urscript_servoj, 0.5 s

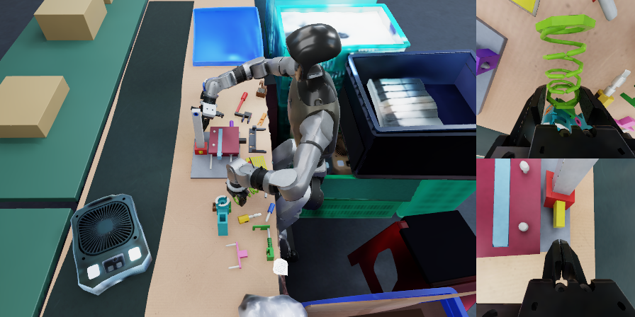R joints -54 -48 46 27 9 4 54, 353 -122 39, 28 52 -81, 95 -5 30, 0. L joints -63 74 -75 -8 17 -15 -66, 230 187 19, -1 0 -100, -57 82 0, 46. Camera 260 737 948, -3 -61 -79, -100 5 0
servoj([-0.9413, -0.8423, 0.8077, 0.4682, 0.1513, 0.0644, 0.9447]) # right
rq_move(255) # right
servoj([-1.0914, 1.2870, -1.3042, -0.1310, 0.3012, -0.2587, -1.1456]) # left
rq_move(114) # left

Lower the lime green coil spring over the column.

servoj([-1.1512, 1.3495, -1.2731, -0.1871, 0.2198, -0.2630, -1.2213]) # left
rq_move(255) # left
